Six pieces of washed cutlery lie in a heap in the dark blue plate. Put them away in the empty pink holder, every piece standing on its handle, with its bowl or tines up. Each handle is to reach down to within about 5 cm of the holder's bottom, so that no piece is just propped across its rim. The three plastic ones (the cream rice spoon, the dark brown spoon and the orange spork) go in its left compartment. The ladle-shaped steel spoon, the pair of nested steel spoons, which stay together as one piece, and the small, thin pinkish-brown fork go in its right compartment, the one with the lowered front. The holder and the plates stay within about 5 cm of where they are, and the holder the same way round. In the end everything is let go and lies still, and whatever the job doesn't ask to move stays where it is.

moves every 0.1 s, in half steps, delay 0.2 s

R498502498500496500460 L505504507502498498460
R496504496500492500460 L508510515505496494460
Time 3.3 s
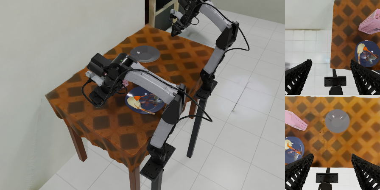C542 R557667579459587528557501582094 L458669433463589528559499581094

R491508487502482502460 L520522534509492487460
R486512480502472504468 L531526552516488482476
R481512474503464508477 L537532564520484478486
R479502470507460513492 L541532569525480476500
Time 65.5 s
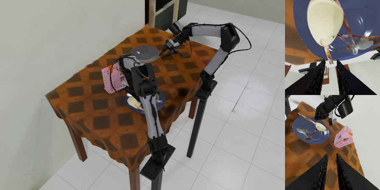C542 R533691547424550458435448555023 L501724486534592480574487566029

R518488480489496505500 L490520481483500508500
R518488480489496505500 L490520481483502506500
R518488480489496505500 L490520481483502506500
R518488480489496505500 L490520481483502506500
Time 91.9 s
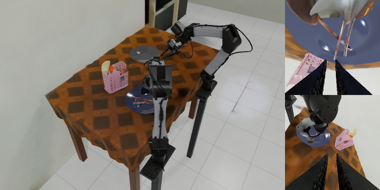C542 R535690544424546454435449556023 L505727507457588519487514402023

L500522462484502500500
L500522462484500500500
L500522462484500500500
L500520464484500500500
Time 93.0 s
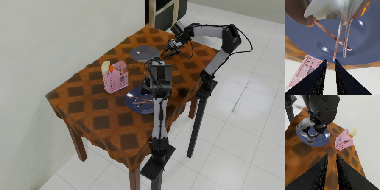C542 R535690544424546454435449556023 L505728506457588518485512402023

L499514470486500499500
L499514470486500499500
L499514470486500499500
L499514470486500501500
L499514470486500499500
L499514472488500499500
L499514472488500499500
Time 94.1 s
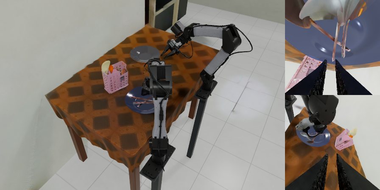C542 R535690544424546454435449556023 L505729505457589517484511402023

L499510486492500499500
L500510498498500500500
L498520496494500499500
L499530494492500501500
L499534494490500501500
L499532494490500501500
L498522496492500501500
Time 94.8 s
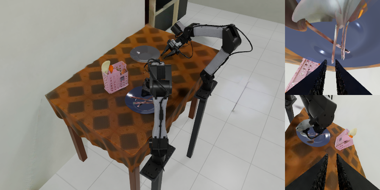C542 R535690544424546454435449556023 L505732505457589514484508402023

L498516498494500499500
L498514500496500500500
L498514502496500500500
L498510502
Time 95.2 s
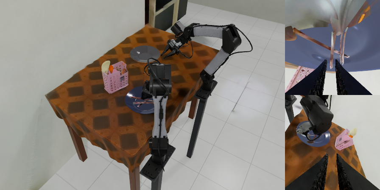C542 R535690544424546454435449556023 L505736504457590511484504401023

L498508502496498500500
L498506504
L498502504
hold
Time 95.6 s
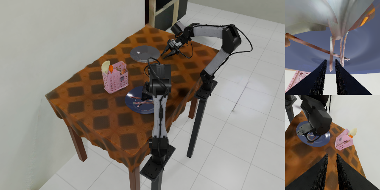C542 R535690544424546454435449556023 L505739504457590509484502401023

hold
hold
hold
hold
L499500494
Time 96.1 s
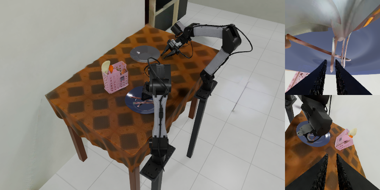C542 R535690544424546454435449556023 L505739504457590509484502401023

L499502492
L501502492
L501502492
L501502492
L499502492
L499502492
L499502492
L501502492
L501502492
L501502492
L501502492
L501502492
L501502494
L499502494
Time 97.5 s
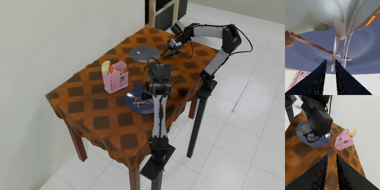C542 R535690544424546454435449556023 L505739505457590510484503401023

L498502496
hold
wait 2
L502502498498500500477
L502502498498500500477
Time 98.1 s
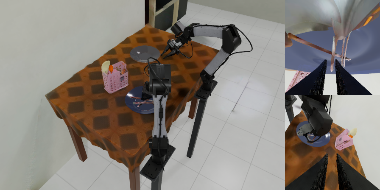C542 R535690544424546454435449556023 L505739504457590509484502401023

L500502498498500500492
hold
hold
hold
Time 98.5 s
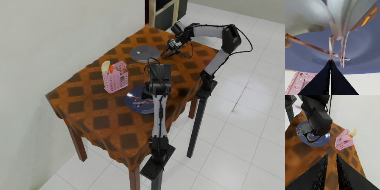C542 R535690544424546454435449556023 L505739504457590508484501401003

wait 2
L500494502502500500497
L500486504506500501497
L500472504510500501497
L500458502514500499497
L500442502518500500497
L500426502522500500497
L500408504528500499497
L500400504530500499497
L500400502530500499497
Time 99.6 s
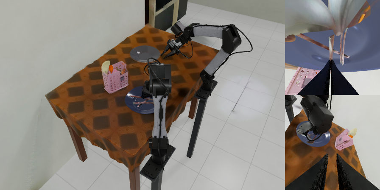C542 R535690544424546454435449556023 L505735504457589511484504401003

L500404502530500499497
L500420498524500501497
L500434496520500500497
L500452496516500500497
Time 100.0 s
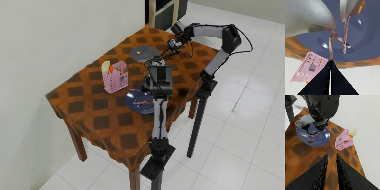C542 R535690544424546454435449556023 L505724505457588520484515402003

L498462496512498499497
L498468496512500499497
L500468496512500499497
L500468498512500499497
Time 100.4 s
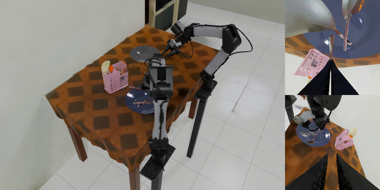C542 R535690544424546454435449556023 L505720505457587524484519403003

L500466500512500499497
L500466500512500499497
L500466500512500499497
L500466500512500501497
L500466500512500501497
L500470500512500501497
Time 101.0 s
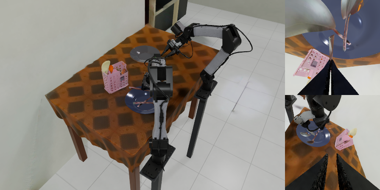C542 R535690544424546454435449556023 L505720505457587523484518403003

L500476500510500499497
L498478498508500499497
L500478500508500501497
L500478500510500501497
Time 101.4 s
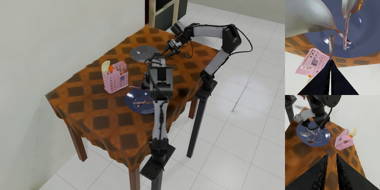C542 R535690544424546454435449556023 L505719505457587525484520403003

L500478500510500501497
L498478500508500499497
L500478502510500499497
L500476502510500499497
L500476502510500501497
L500476502510500501497
L500476502510500501497
L500478502510500499497
L500478502510500499497
L500480502508500501497
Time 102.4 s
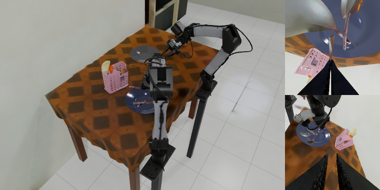C542 R535690544424546454435449556023 L505719505457587525484520403003

L502486502506500501497
L502488502506500501497
L500488504506500501497
L498490504506496499497
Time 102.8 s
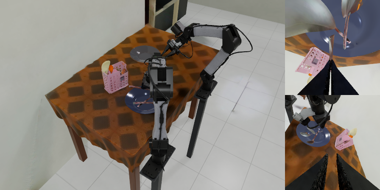C542 R535690544424546454435449556023 L505718505457587526484521403003

L496492502506494499497
L495482506513486495497
L493470509519480492497
L490456515527472489497
L486440519534466487497
L483426524540460484497
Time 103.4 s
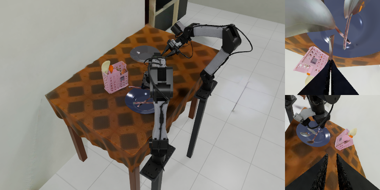C542 R535690544424546454435449556023 L504717505457587526490524403003

L481420524544458483497
L481420524546458483497
L482424522544458481497
L483424524544458481497
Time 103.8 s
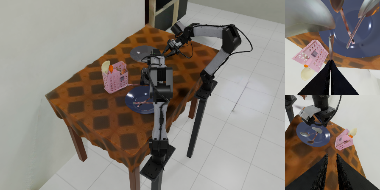C542 R535690544424546454435449556023 L502711507457585530508537408003

L483422526546458481497
L483420524546458479497
L483418524548458479497
L481416524549458477497
